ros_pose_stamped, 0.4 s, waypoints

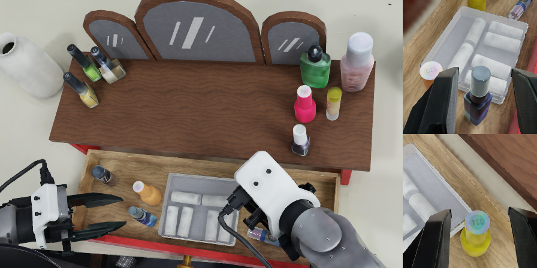R 248 -102 105, 55 61 -57, 74 -68 -1, 30. L 198 83 113, 28 -86 -42, -95 -31 1, 30. Camera 95 -189 709, 34 25 -91, 9 -97 -23
right_pose: {position: {x: 0.2483, y: -0.1019, z: 0.1053}, orientation: {x: -0.813, y: -0.354, z: -0.422, w: 0.189}}
right_gripper: {position: 0.0304}
left_pose: {position: {x: 0.1975, y: 0.0831, z: 0.1126}, orientation: {x: 0.684, y: -0.493, z: 0.434, w: 0.319}}
left_gripper: {position: 0.0299}

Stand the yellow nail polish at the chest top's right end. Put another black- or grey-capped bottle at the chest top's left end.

right_pose: {position: {x: 0.2561, y: -0.0959, z: 0.0718}, orientation: {x: -0.813, y: -0.354, z: -0.420, w: 0.191}}
right_gripper: {position: 0.0000}
left_pose: {position: {x: 0.2043, y: 0.0682, z: 0.0791}, orientation: {x: 0.686, y: -0.491, z: 0.435, w: 0.314}}
left_gripper: {position: 0.0000}
